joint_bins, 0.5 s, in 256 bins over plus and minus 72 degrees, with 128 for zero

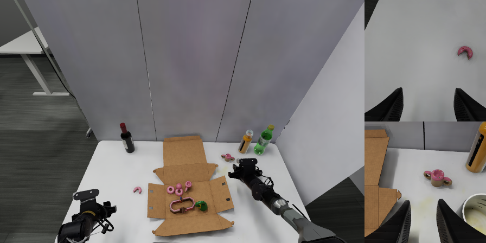R joints 12 89 -45 17 -5 -15, 416 -232 179, 82 16 -55, 15 -99 -6, 25. L joints 14 41 -36 0 52 0, 194 355 216, 58 15 -80, 24 -97 0, 52. Camera -46 32 945, 71 2 -71, 3 -100 1

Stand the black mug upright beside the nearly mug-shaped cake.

111 138 112 154 156 76 62 128 128 128 128 128 128 131
